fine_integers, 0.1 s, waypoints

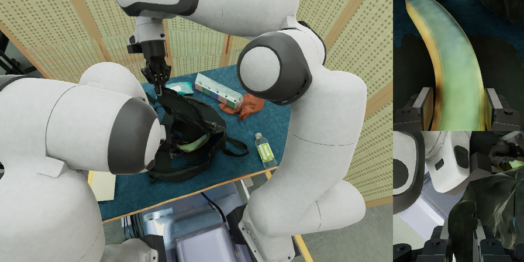R 484 8 322, -63 6 -77, 53 -70 -49, 13. L 377 -38 30, -6 -76 -64, -100 8 0, 38. Camera 0 8 808, 50 -14 -86, -27 -96 0
48435,813,32211,-24929,-10179,8489,1314,37706,-3811,2988,16261,-17585,7579,3774

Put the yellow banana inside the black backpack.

48467,903,32251,-25010,-10164,8467,78,37824,-3537,3614,16268,-17594,7615,6196
